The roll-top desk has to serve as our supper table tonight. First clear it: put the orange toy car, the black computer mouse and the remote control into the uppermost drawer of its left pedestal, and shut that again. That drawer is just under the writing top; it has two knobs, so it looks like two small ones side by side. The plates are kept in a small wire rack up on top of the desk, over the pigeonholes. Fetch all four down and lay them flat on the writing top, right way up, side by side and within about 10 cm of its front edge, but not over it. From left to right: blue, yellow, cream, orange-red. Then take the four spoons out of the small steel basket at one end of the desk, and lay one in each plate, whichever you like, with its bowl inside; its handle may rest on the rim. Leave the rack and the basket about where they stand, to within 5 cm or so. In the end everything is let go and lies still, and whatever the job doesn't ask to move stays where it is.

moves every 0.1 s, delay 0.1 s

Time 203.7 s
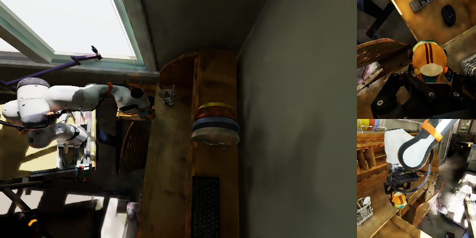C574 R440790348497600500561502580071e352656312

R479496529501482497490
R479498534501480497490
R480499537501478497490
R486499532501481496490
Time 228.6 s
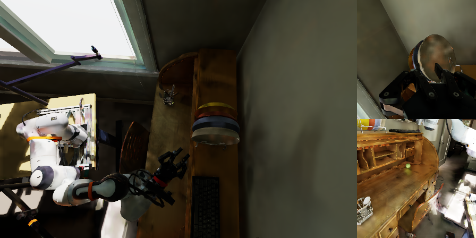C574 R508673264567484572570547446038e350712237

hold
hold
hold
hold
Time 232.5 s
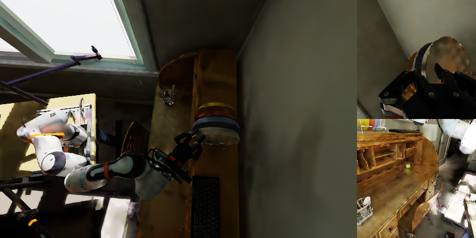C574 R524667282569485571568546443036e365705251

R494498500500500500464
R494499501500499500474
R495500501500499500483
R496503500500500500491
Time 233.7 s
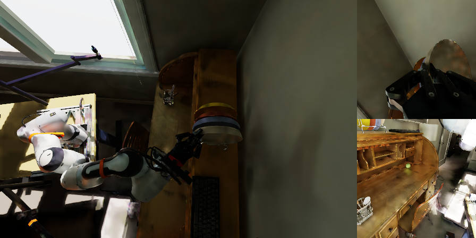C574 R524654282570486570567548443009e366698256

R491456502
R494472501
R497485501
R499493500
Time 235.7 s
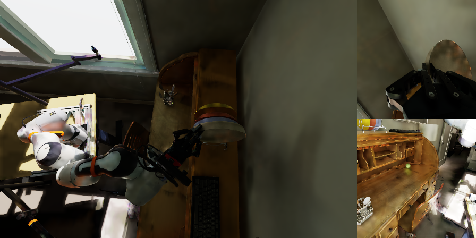C574 R522643283569485571568546443009e366694258

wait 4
R485498499
R471495497498499500491
R457492494
R449492492497500501491
R446494493497501502491
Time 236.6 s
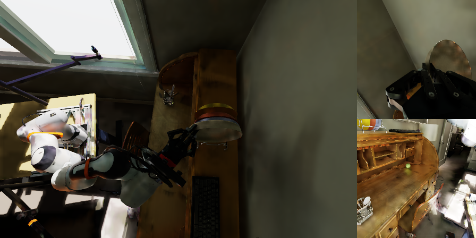C574 R513639281567485572570543444009e360693252

R446497496497501503491
R459502500498502504491
R461505500498502504491
R461507499498502504491
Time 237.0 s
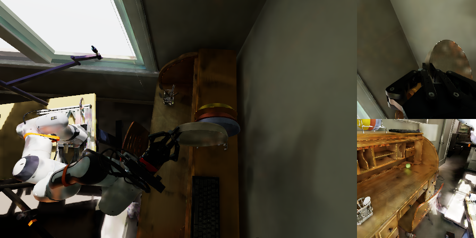C574 R499636279567487573571540442009e347691242

R456507497498502504491
R464507496499502505491
R463513493498503505491
R464520491496503504491
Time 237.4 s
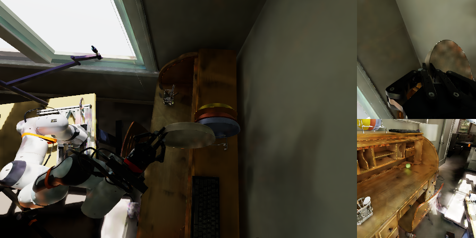C574 R487635278566490574572537441009e335690237

R461525489495503504491
R469523490496503504491
R471530489494503503491
R473537489492503502491
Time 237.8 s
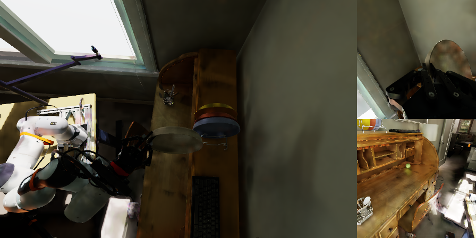C574 R477639275568495573570534437009e324689234

R473544487490503502491
R477538489492502501491e466501495
R479541487492501501491
R480545487491501501491
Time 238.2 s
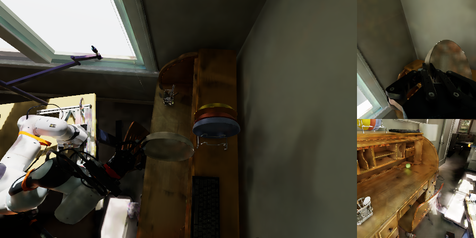C574 R470648272570503572569527432009e314689232

R481550485490502501491
R486545486492502501491
R485547485491502501491
R484548485491502501491
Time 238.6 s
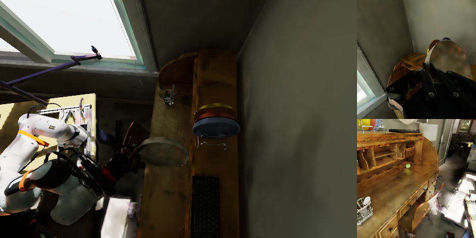C574 R465659269570510570568519429009e307690231

R483553483489502501491
R485545485492502501491
R485546484492501501491
R484547484491501501491
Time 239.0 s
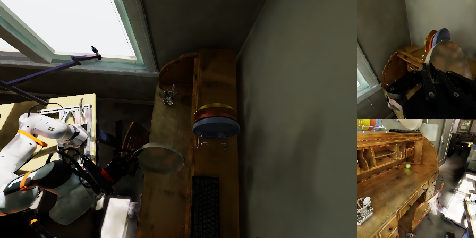C574 R461670265571518568567510427009e301691231

R483552483490501501491
R486544485492501501491
R486546485492501501491e479502502
R486547484492501501491e479502503
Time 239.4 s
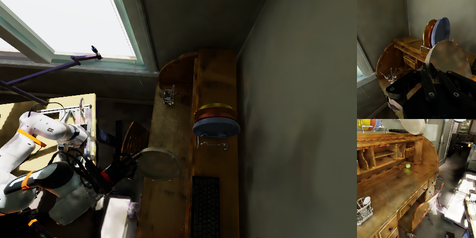C574 R458681261572525565567502426009e296692231

R485553482490501501491
R488546484492502502491
R488547484491502502491
R489549483490502502491
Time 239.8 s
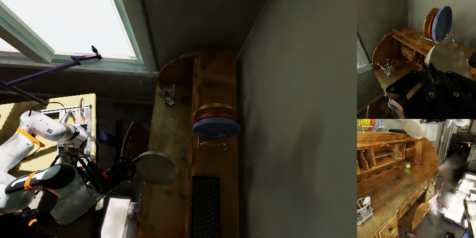C574 R454692258572530563567494426009e292693231

R489553481489502502491
R490546483492502502491
R491547482491502502491
R491549482490502502491
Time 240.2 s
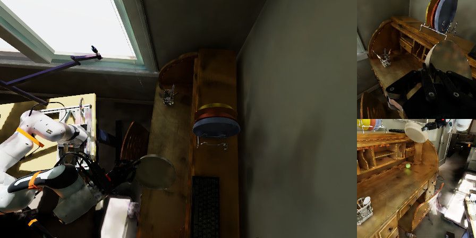C574 R452703254571537560568487428009e289694232

R491553480489502502491
R493546483491502502491
R494547481491502502491
R495548481490502501491
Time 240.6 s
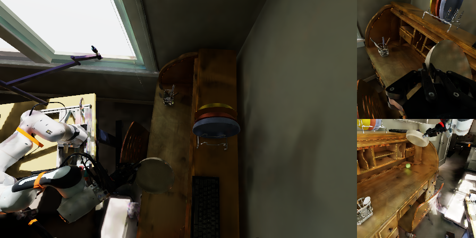C574 R450715251570544557569480431009e287695232

R495553479489503501491
R495545482491503501491e496489506
R495546481491503502491e498488506
R495548480489502502491
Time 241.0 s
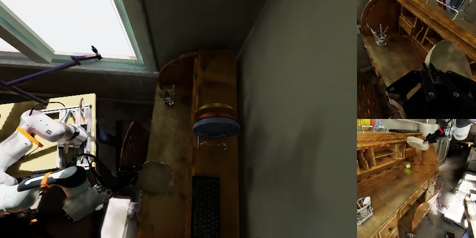C574 R450726247569549554570473434009e287695232

R495553478488502503491
R496545481490502502491
R497546481490502502491
R499547481490502502491
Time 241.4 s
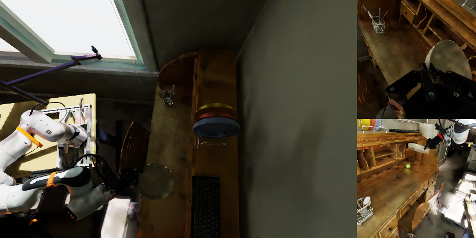C574 R449738243568555549572467438009e288694232

R500552479489502502491
R500544482491502502491
R500545481490502502491
R500546479489501502491
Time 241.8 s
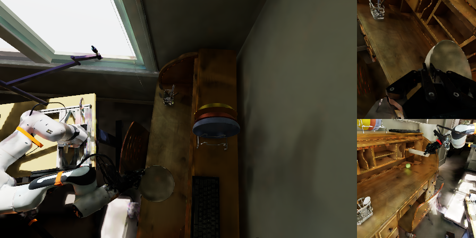C574 R449750240566560545573462443009e291694231

R499551476488501502491
R499543478490502502491
R500544477490502502491
R500545476489502501491
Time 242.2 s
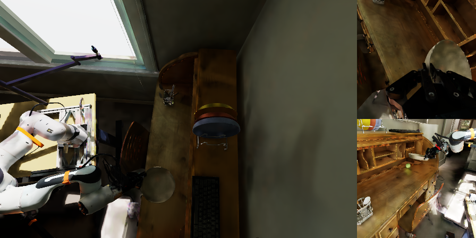C574 R449762237565565540574457448009e295694230

R499550474488501502491
R499542477490502502491
R498543478491502502491e519495500
R499545478491502501491
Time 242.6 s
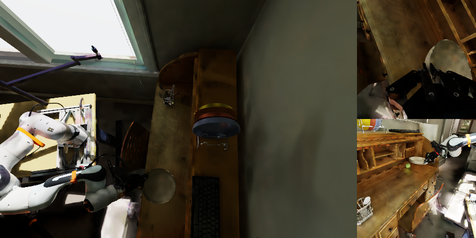C574 R450773234563569535576454454009e299695230

R498550477491502501491
R497542479492502501491
R497543482494502501491
R498545483496503501491
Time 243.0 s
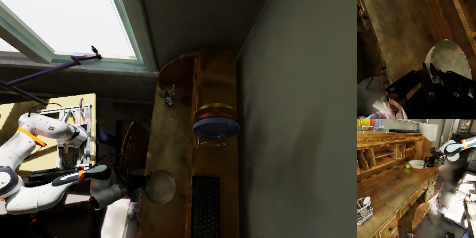C574 R450786231562572531577451458009e305697229

R498548484497503500491
R498542486498503499491
R499539488499503499491
R500534489499503498492e510518495
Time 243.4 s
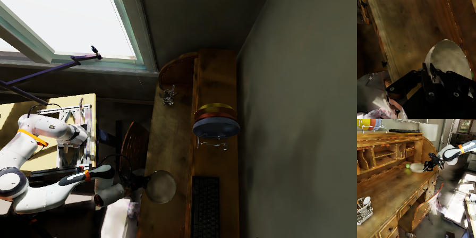C574 R450797230561574529578452460009e309700228

R500531489499503498491
R499528489500503498491
R498524489500504498491
R498521488500504498491
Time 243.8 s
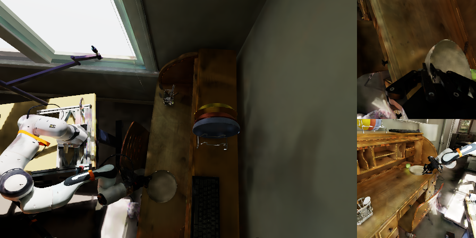C574 R451804230561574529578451460009e312703227

R497519488500504498491
R497518489500503499491
R497517490500503499491
R497517490499503499491
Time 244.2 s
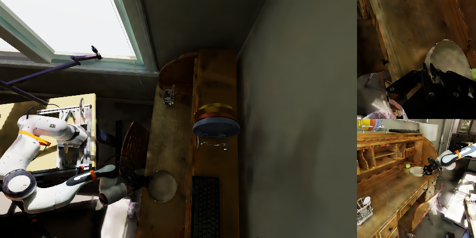C574 R451807230561573529578451460009e313706226

R497515490499503499491
R497513490499504499491
R496510490500504499491
R496508490500504499492
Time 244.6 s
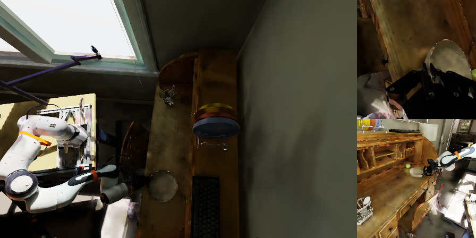C574 R451809230561574529578451460009e314707226

R495508489500504499491
R495507489500503499491
R495507491500503499491
R497504495
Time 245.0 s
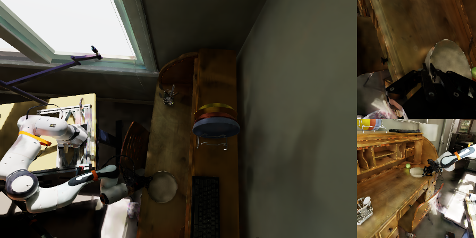C574 R451811228562574528577451459009e314707226

R498501498
hold
R499498500
R499498500
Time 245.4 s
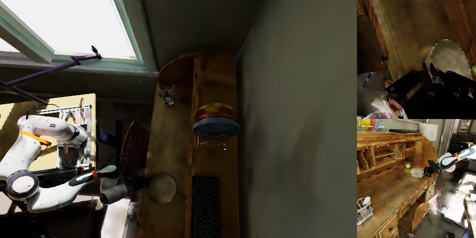C574 R450811227563573527576450458009e314708226

R499498500
R499498501
R500498501
R500498502
R500498502
R500499502
R499499502
